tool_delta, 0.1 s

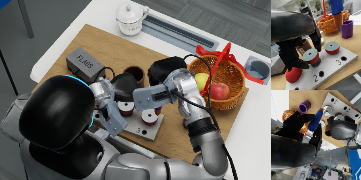R 66 972 645, 3 100 2, -57 0 82, 21, tips 13 73 133, 9 99 126, -39 46 65. L -27 1110 686, -4 99 10, -98 -2 -22, 48, tips -3 -55 125, 1 -115 127, -41 -44 58. Camera 1216, 0 83 56, 100 0 0

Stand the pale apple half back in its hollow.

R500500500500500500479t500500500i500500500 L500500502500500500484i500500500
